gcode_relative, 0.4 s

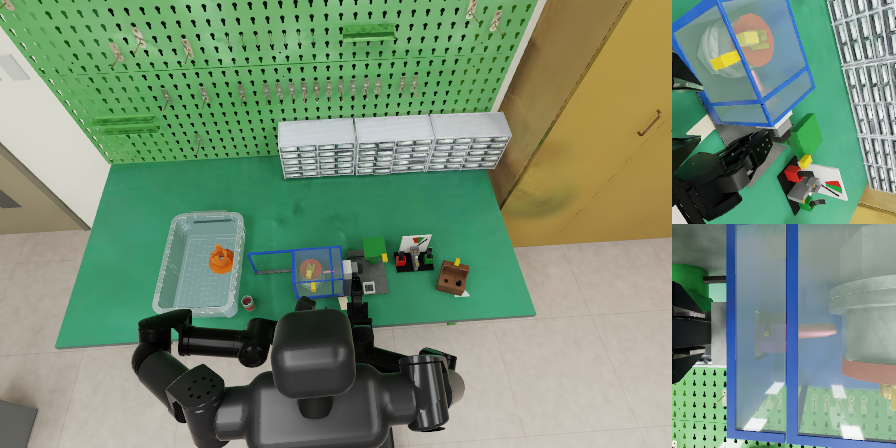R 459 -145 99, 100 -7 1, -1 0 100, 20. L 323 -6 216, 71 -41 -58, -50 -86 0, 33. Camera -109 -39 1425, 53 -3 -85, -8 -100 -1

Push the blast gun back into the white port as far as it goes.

T1 G91 G1 X-16.1 Y1.2 Z0.6 A0.0 B-0.4 C0.3 S46.0
T2 G91 G1 X14.4 Y68.6 Z-31.3 A-0.8 B-2.2 C9.5 S58.4
